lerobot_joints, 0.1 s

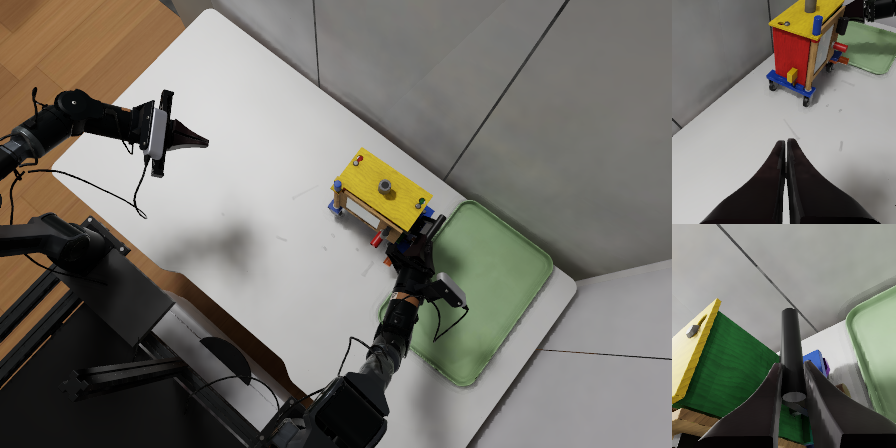R joints -5 108 -41 -28 -46 52, 462 -258 156, 90 29 -32, 3 -79 -61, 16. L joints 8 75 -46 -67 53 100, 315 191 276, 51 -67 -53, -80 -60 0, 2. Camera 204 -239 1191, 16 14 -98, 64 -77 0
{"right_j1.pos": -4.5, "right_j2.pos": 108.2, "right_j3.pos": -41.3, "right_j4.pos": -27.7, "right_j5.pos": -46.4, "right_j6.pos": 51.8, "right_grip.pos": 16, "left_j1.pos": 8.4, "left_j2.pos": 75.2, "left_j3.pos": -45.6, "left_j4.pos": -67.5, "left_j5.pos": 53.0, "left_j6.pos": 99.5, "left_grip.pos": 2}

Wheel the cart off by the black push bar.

{"right_j1.pos": -5.2, "right_j2.pos": 108.0, "right_j3.pos": -40.6, "right_j4.pos": -27.9, "right_j5.pos": -46.9, "right_j6.pos": 51.8, "right_grip.pos": 0, "left_j1.pos": 8.4, "left_j2.pos": 75.2, "left_j3.pos": -45.6, "left_j4.pos": -67.5, "left_j5.pos": 53.0, "left_j6.pos": 99.5, "left_grip.pos": 2}
